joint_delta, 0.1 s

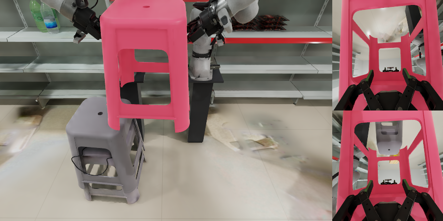R joints 110 -42 61 -136 -18 121 -91, -439 -87 1036, 5 79 -62, -100 5 -3, 86. L joints 114 -27 41 -133 64 81 57, -433 180 1041, -8 -81 -59, 100 -9 0, 86. Camera -1276 -33 1349, 77 0 -64, 0 -100 0

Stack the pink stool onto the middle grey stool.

R379548490536435573481500 L450572478572431451480500
